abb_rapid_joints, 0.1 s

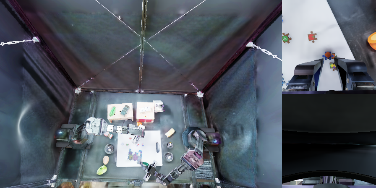R joints 47 40 16 -85 69 143, -189 -23 20, 53 78 -34, -83 56 -1, 0. L joints 0 32 -7 4 71 -158, 8 10 35, 7 12 -99, 91 -42 1, 19. Camera -205 19 1252, 44 -2 -90, 2 -100 4
T_ROB_R: MoveAbsJ [47.2,39.8,15.8,-85.5,69.2,143.0], vmax, fine, tool0;
T_ROB_R: g_MoveTo 0.0;
T_ROB_L: MoveAbsJ [0.2,32.1,-6.7,4.0,70.9,-157.5], vmax, fine, tool0;
T_ROB_L: g_MoveTo 19.1;

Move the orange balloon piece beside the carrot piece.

T_ROB_R: MoveAbsJ [47.2,40.0,15.9,-85.0,68.8,143.0], vmax, fine, tool0;
T_ROB_L: MoveAbsJ [0.6,32.2,-6.2,3.9,71.2,-157.8], vmax, fine, tool0;
T_ROB_L: g_MoveTo 19.7;
